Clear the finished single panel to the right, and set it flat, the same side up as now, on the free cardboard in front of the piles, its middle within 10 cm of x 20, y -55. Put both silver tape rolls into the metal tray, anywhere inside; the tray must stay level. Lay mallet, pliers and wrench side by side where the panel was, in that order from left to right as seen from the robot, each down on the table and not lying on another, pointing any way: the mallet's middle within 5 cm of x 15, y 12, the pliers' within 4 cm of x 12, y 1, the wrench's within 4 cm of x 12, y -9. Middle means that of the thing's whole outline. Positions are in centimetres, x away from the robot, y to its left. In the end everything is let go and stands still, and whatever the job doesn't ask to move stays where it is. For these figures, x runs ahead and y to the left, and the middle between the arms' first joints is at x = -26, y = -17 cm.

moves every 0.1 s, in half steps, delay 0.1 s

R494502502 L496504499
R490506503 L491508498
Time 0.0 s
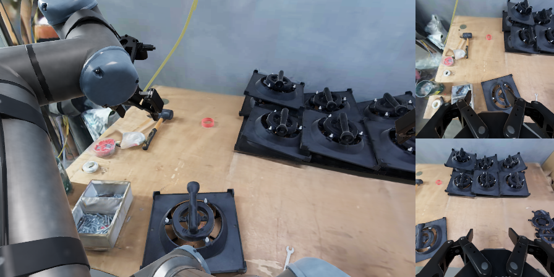C536 R610581352513587547597498477088 L455586387511590543598498479087

R463520508494498502500 L465530493496498501500
R437534511490496501500 L443548489492496500500
R395554519482494503494 L405580481486492502500
R362572526476492503494 L374608473482490501500
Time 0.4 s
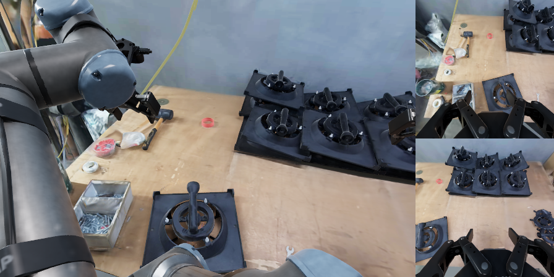C536 R605583353512589545597498477088 L450590386510590542598498480087

R334586531472490504490 L348630467478488502494
R316596534469490502490 L330646464476486503494
R306602535468488503491 L321652460474486503491
R300606535468488503492 L317656460474486503490
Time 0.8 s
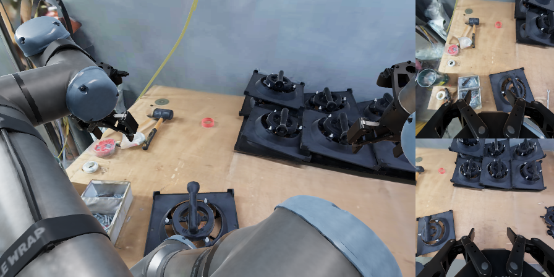C536 R585594357509593534598498482078 L432605383507594534599498485084

R298606535468488503491 L317656460474486503492
R296608534468488503492 L318654459474486503495
R296608534468488503491 L314660458474488503494
R296604536468488503492 L310664457476488503500
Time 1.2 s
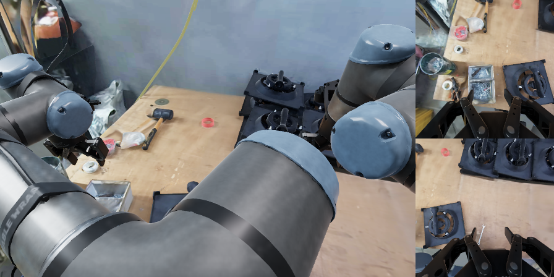C536 R558608362506598520599496488069 L407626378504597522600498492076

R296604536468488505492 L310668457476488503495
R295606538468490505492 L310668457476488503500
R292608537470490504493 L316668458474486503495
R292610537470490504493 L323666460474486503500
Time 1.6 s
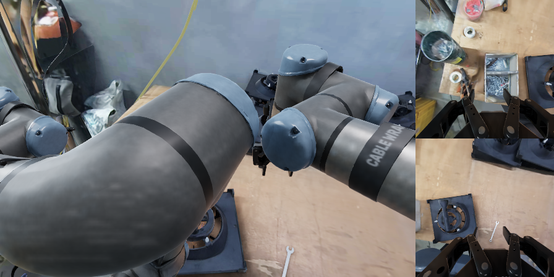C536 R537619366504600509600497492062 L387644374502599514600498496072

R292614535470490504492 L347650464476486503500
R293616532470488504493 L369632470476488503500
R300618526468488505493 L403596479482490503500
R305620523466488505494 L434566485486492502500
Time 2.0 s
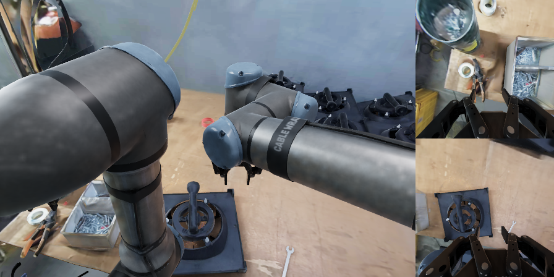C536 R512632371502600496600498497055 L369661369501600503600499502070

R330610516468488505500 L458540491492496502500
R354600511470490504500 L476522494
R394576507478492502500 L487510497
R426554504484494502500 L492504500
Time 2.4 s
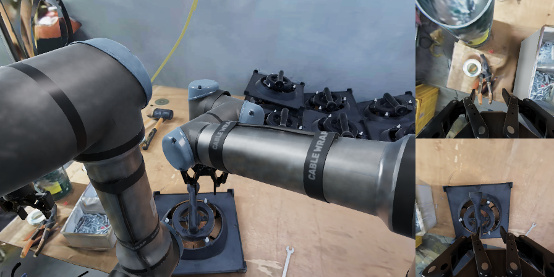C536 R491646373501598482600500502052 L365666368501600500600499504070

R455532502490496501500 L496500499
R475518501
R485508500
R494504500
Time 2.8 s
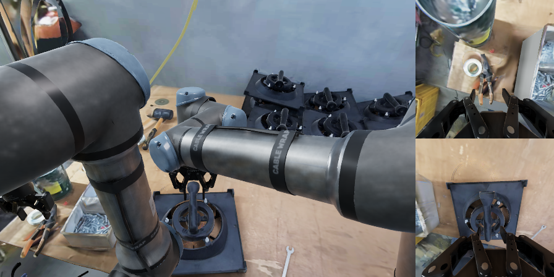C536 R487649373501598479600500503052 L365666368500600500600500504070

R496502499
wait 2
R499502496 L496502499
R498502492 L493504498
R500514479 L490524494
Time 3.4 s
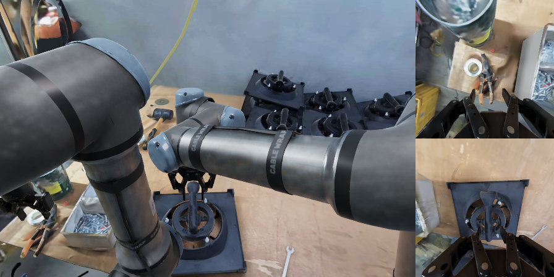C536 R487649373501598479600500504052 L364666368500600500600500504070

R502526464 L490544492
R502550462 L492572494
R502570464 L496594495
R502574470 L501592496
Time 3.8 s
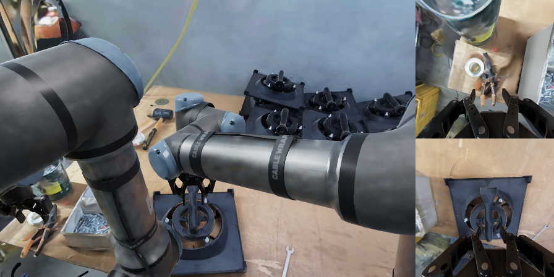C536 R487654369501598479600500504052 L363671368500600500600500504070

R502570477 L501584498
R502554485 L503562497
R501538489 L504544499
R500522494500500500460 L504528499499498498460
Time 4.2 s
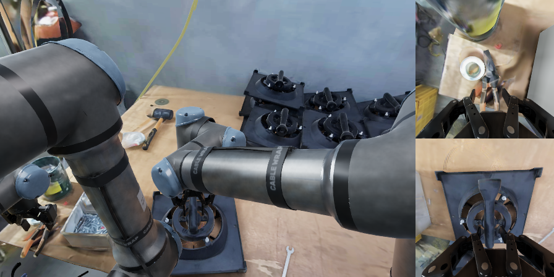C536 R487661366501598479600500504052 L362680367500600500600500504070

R501514498500500500460 L504516499499498498460
R501508498500500500460 L504510499499498498460
R502504499 L504506499
R502502499500500500463 L504504499500500500460
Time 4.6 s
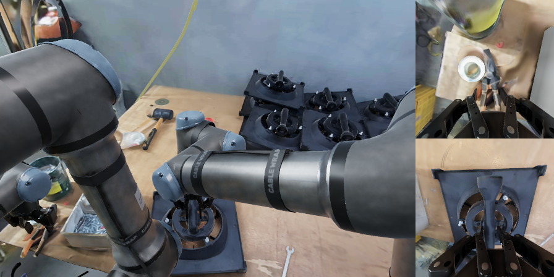C536 R487662366500598479600500504027 L362682367500600500600500504047

R504502499500500500473 L504504499500500500460
R504502499500500500473 L504504499500500500460
R504502499500500500473 L504502499500500500460
R504502499 L504502499
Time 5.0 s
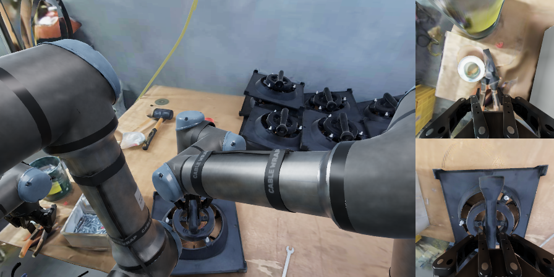C536 R487662366500598479600500504027 L362682367500600500600500504047

R504502499 L504502499
R504494499 L506496498
R504486499 L508492498
R518470499 L520462497
R533452499499502498490 L532432495
R578442503502504499490 L555386497499504498490
R620438506 L575348502499508498490
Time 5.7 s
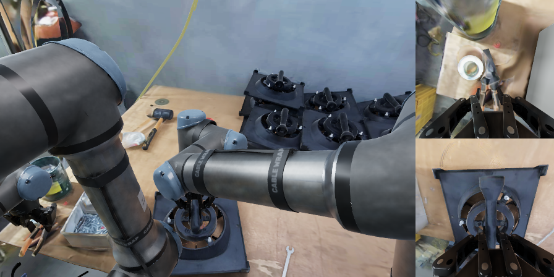C536 R490660366501598478600500504027 L365677367500600500600500504047

R671448504502506501490 L605334506498510501490
R709460504501506502490 L632334511498512501490
R723472503501506502490 L670374515498512501490
R727482502501506502490 L702414517498512501490
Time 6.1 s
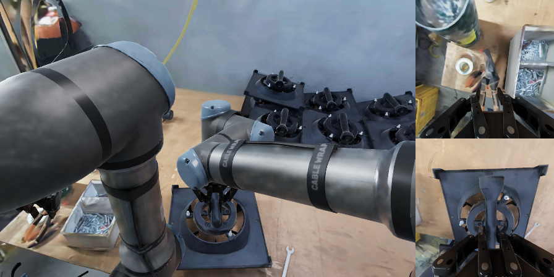C536 R510654366501598479600500501027 L378658368500600499600500500047

R727490502500506500490 L725450519500512500490
R726494500500506500490 L740478519498514501490
R726494500502508499490 L746490519498514501490
R728496499502508501490 L748498518498514501490
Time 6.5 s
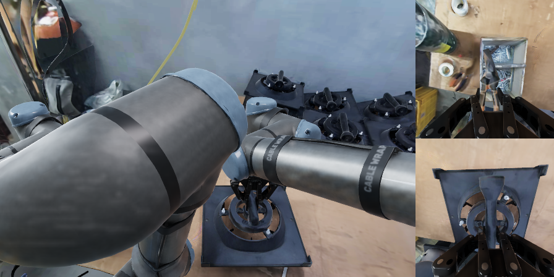C536 R537653367500598478600500499027 L404651371500600499600500495047

R729496501502508501490 L747504517498512501490
R729496501501506502490 L747508517498512501490
R724496500500506500490 L745522515498512499490
R720496499500506500490 L743534516498514499490
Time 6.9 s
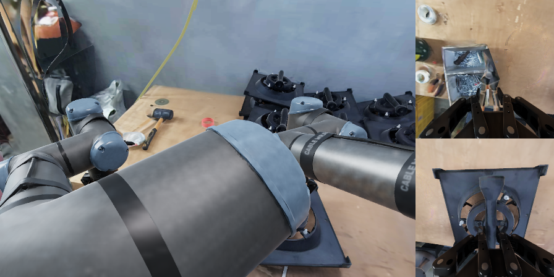C536 R565653367499598479600500496027 L433652374499600499599501490047

R728498499500506500490 L739554515498514499490
R737498501502506499490 L735570516500514500490
R739504502502506499490 L724592513500514500490
R737510501502506499490 L713606512500512500490
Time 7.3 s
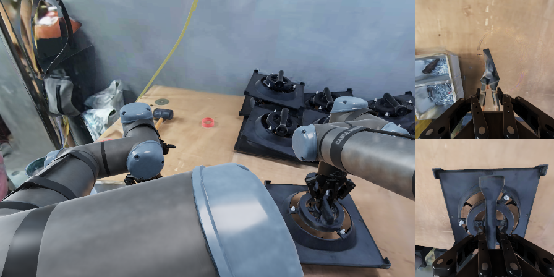C536 R592653367498598479600500493027 L461658376499600498599500484047

R704516502502506499490 L685608509498512501490
R673522502502506499490 L660606508498510501490
R621520502 L617582503498508501490
R582518502 L581562500
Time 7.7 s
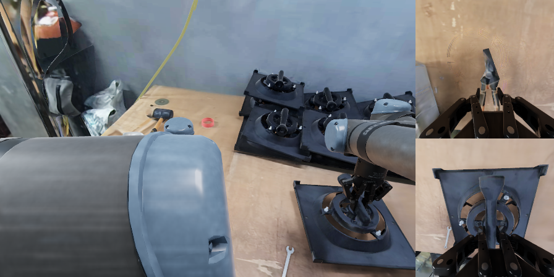C536 R615655367498598479600500491027 L483671378499600498598501480047

R548510501 L549538499
R526504503 L529522498
R513500503 L514512498
R507498502 L508506498
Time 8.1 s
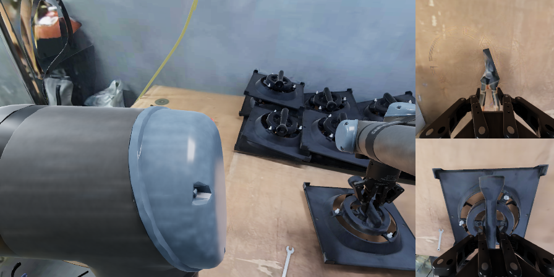C536 R621657367498598479600500490027 L488675378499600497598501478047

R505498503 L504504499
R503498503 L504502499
R503498503
R503498503
R503498503 L501502498
hold
R502504501 L501508498
R501508502 L501514498
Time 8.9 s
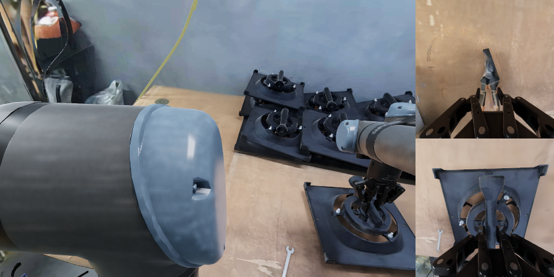C536 R621657367498598479600500490027 L489675378499600497598501478047

R500516500 L501522498
R499524498 L501528498
R499528496 L501530498
R499526498 L501530498
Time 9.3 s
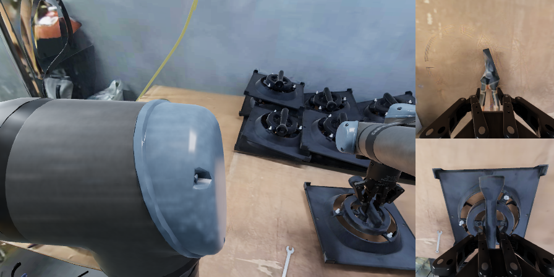C536 R621659368498598480600500490027 L489678378499600497598501478047

R499522498 L501524498
R499516498 L501518498
R499510496499500502521 L501512498500500500515
R499508496499500502521 L501508498500500500515
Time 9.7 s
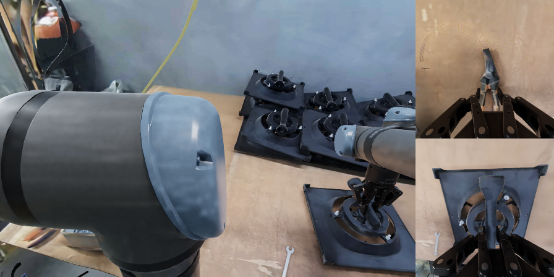C536 R622661368498598480600500490027 L489681378499600497598501478047

R499506496499500502521 L501504498500500500515
R497504497498500501521 L501502498500500500515
R497502497498500501515 L501502498499500498515
R497504497
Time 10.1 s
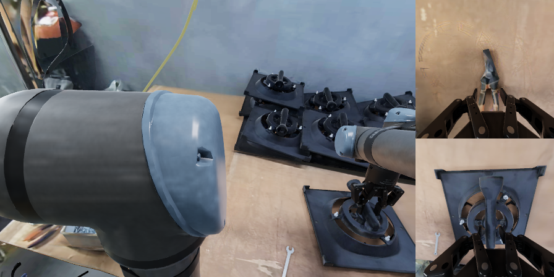C536 R622661368497598480600501490048 L489681378499600498598501478062

R497504497
R497504497
R499504496
R499502496
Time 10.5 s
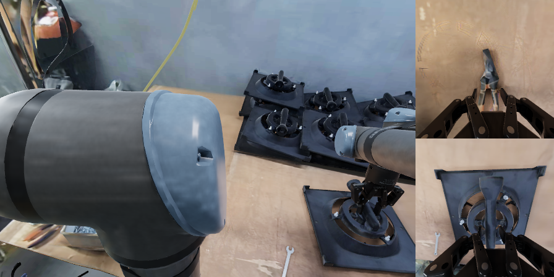C536 R622661368497598480600501490048 L489681378499600497598500478062

R499502496
R499502496
R499502496
R499502496
R499502496
R499502496
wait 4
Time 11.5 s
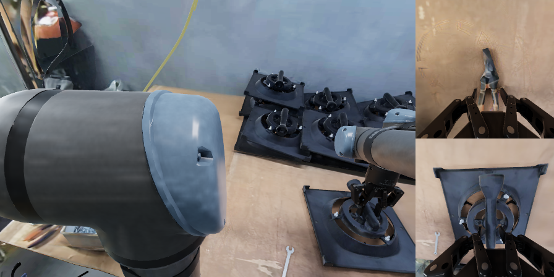C536 R621662367497598479600501490048 L489681378500600497598500478062

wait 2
R499494502 L500494500
R499490502 L500486500
R499466502 L488456501502500501500
R501444502 L473428501504500501500
R496408501504504499500 L436394501508498500500
R493380498506508498500 L401370501510498497500
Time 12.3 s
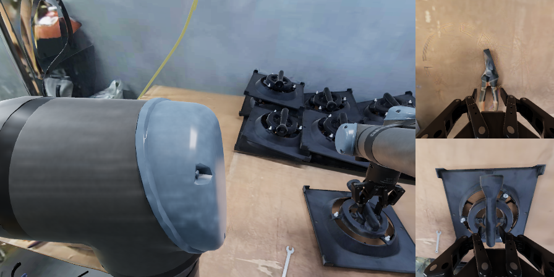C536 R621658367497598479600501490048 L487675378499600498598500478062

R465378485508512498500 L356368498513496496500
R438388471510516497500 L324376495515496496500
R404418454510518497500 L294402491516496498506
R378448441512518497500 L272428486516496498506
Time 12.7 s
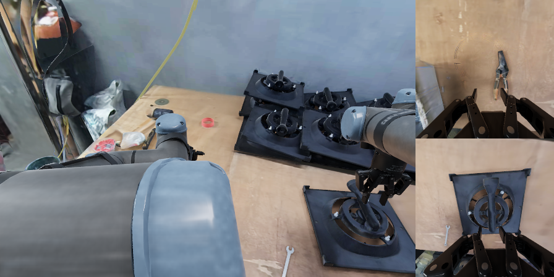C536 R617644365497598482599500485048 L469660378501600504598500480062

R360472429510518497500 L261458483516498498509
R351488425510518497500 L255476483514498498509
R346500424510518497500 L253490483513498496510
R346508424510518497500 L250496482513498496507
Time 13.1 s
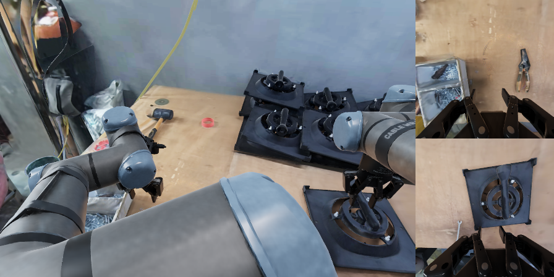C536 R600640357498599486597499478048 L441654377501599511598501481070

R349522426512518497500 L250500482515496496508
R351534425512518497500 L249500485516496498507
R357552427512518497500 L245502486516496498508
R362566430512518497500 L243504486516496498506
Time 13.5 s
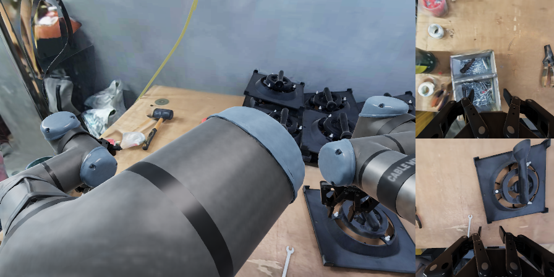C536 R581643348498600491595499470048 L411654376503599517598500482076

R372584434510518497500 L244516490516498498508
R379598438510518497500 L245526494516498498507
R391610445510518497500 L255546501516498498506
R399620449510516497500 L264564509516496498500
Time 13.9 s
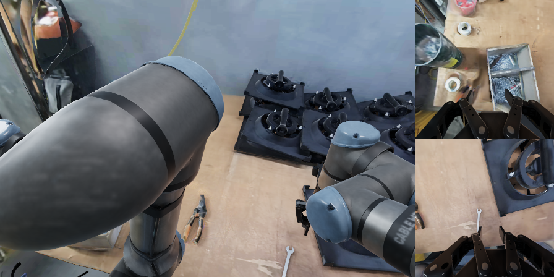C536 R566653341499600495593499463048 L381656375504597523599500483083

R416614459510514497500 L297574515514496498500
R430606465508512498500 L327580519514496498500
R452580476506510498500 L376566516510498497500
R468558482504508499500 L414552511508498498500
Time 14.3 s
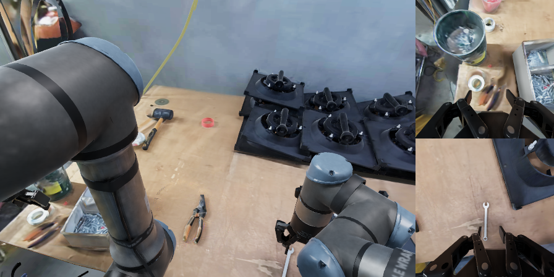C536 R556667336500600499591500458048 L357665377504596529599500485086

R483534490 L450534508
R490520494 L472520504
R495510497 L486510502
R498506499 L492504500
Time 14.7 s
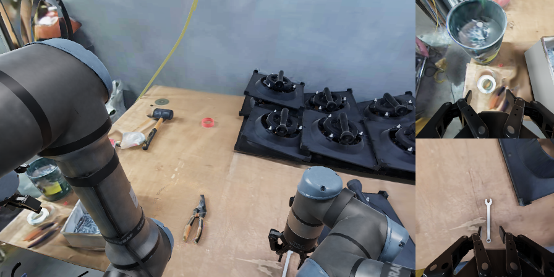C536 R554671334500600500590500456048 L352669378505595531599500486086

L496502499
hold
hold
hold
R501500502500498500484 L498500501
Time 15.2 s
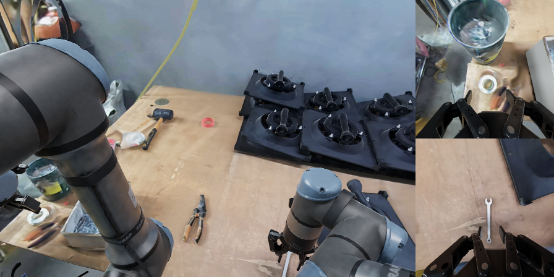C536 R553671334500600500590500456048 L351669378505595531599500486086

R503500503500498500484 L500502500
R504512507500498500477 L500516506
R507526509500498500477 L501530510
R506542507500498500491 L502548516
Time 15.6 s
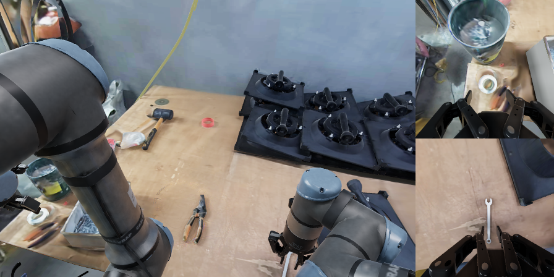C536 R554672335500600500590500456028 L351670378505595531599500486086

R505556505500498500494 L505560519
R503556503 L508564521
R502552501 L508564521
R502540501 L507554517
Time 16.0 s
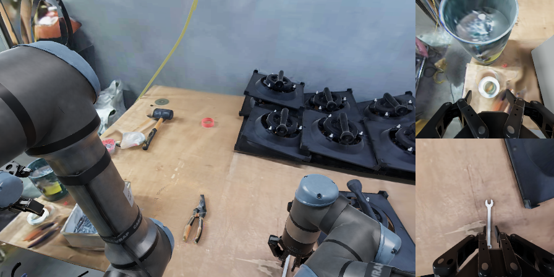C536 R554678335500600500590500457025 L351676381505595531599500486086

R502528499 L506544513
R500518500 L505532509
R500510500 L505522505
R500506500 L505512503500502500460
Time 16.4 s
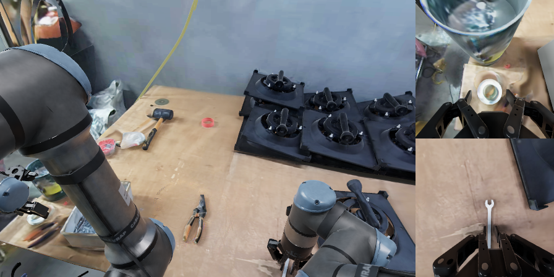C536 R554681335500600500590500457025 L351681382505595531599500486086

L504508501500502500460
L504504501500500500460
L504502501
L504502501500500500460
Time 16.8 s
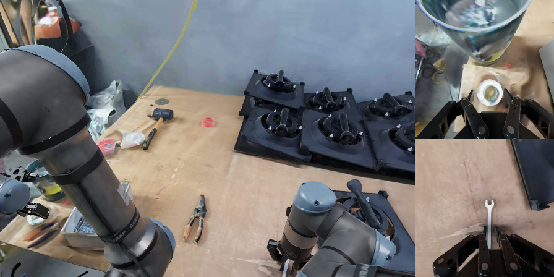C536 R554682335500600500590500457025 L351682382504595531599500485063

L504502501499500498460
L504502501499500498460
L504502501499500498460
L504502501
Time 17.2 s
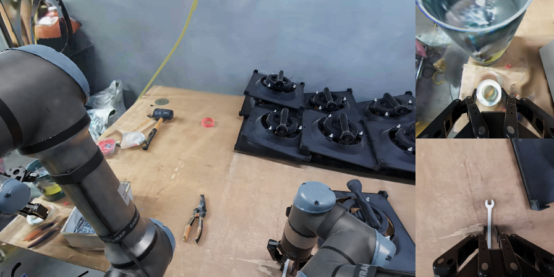C536 R554682335500600500590500457025 L351682382505595531599500485063

L504502501
L504502501
L504502501
L504502501
L504502501
R500502500 L504502501
L504502501
L504502501
L504502501
R500504500 L504502501
L504502501
L504502499
L504502499
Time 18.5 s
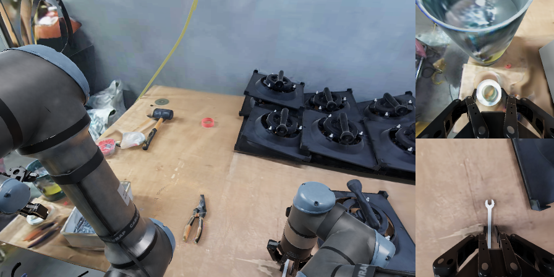C536 R554682335500600500590500457025 L351682382505595531599500485063

R500502500 L504502499
L504502501
R500502500 L504502501
L504502501
R500500500 L504502501
L504502499
R500498500 L504502499
R502496499 L504502499
R501494498 L504502501
R501492498 L504502501
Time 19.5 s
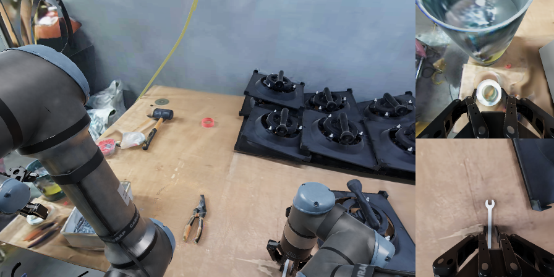C536 R554683335500600500590500457025 L351682382505595531599500485063

R500492500 L504502501
R498494501500500500475 L504502499
R498494501500500500475 L504502499
R498496501500500500475 L504502499
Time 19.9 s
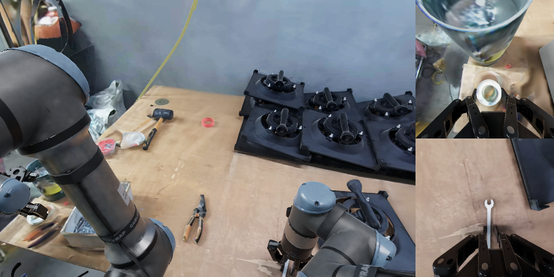C536 R554682335500600500590500457025 L351682382505595531599500485063

R498496501 L504502499
R499496502500500500489 L504502501
R499496502501500502493 L504502501
R499496502501500502493 L504502501
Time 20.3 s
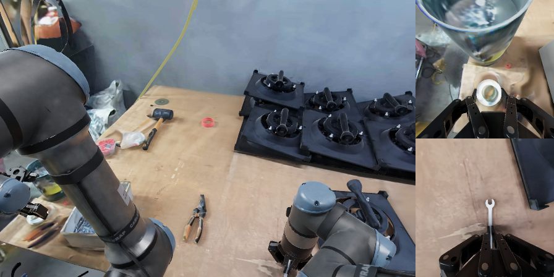C536 R554682335500600500590499457008 L351682382505595531599500485063

R499498502501500502493 L504502499
L504502499
L504502499
L504502499
L504502501
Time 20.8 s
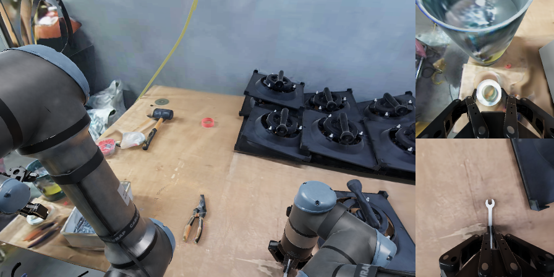C536 R554682335500600500590500457008 L351682382505595531599500485063

L504502501
R500492500 L504496501
R500484500 L504490499
R491470507500498500493 L516462498
R483458515500494500493 L528432494498500501490
R452456544500490500493 L557394488496498501490
R425456573500486500493 L586364482492496502490
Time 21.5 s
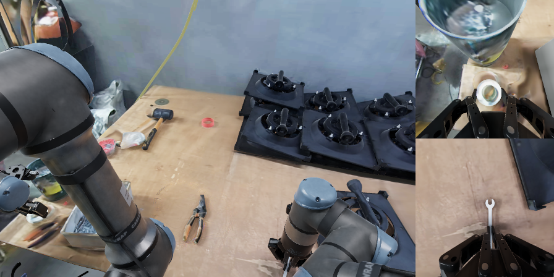C536 R553678337500600500591500458008 L353677382505595531599500486063

R395464600500484500493 L623358472490494501490
R375474620499484498493 L649360467490492501490
R360484632499484498493 L672388461490492501490
R352494641500486500493 L685416457490492501490
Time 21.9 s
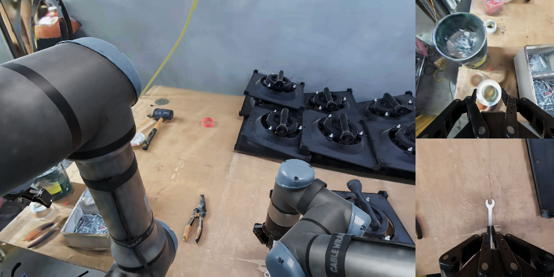C536 R540674349500600500593500464008 L367660379503596527599500488063

R351502643500486500493 L713450451490492501490
R351508643500484500493 L734478446490492501490
R372512623500484500493 L712500450492492500490
R391516603500484500493 L683516456492494500490
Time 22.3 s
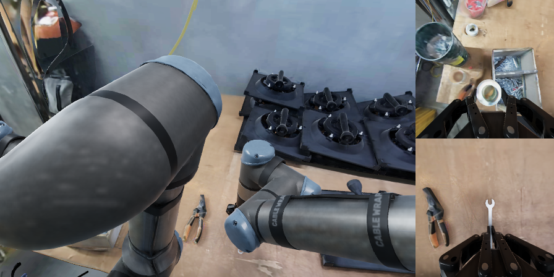C536 R523674366500600500595500470008 L392653374502597524600500491063

R424516571500488500493 L628520469494496500490
R450514545500490500493 L585520478496496499490
R472510524 L550514486
R485506513 L529510492
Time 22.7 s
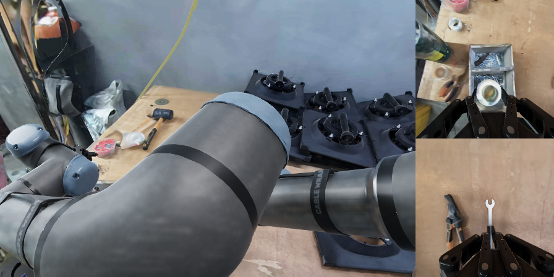C536 R514676374500600500597500475008 L407655370502598522600500493063

R491502507 L515506494
R495500504 L509504495
L505502496
L504502499
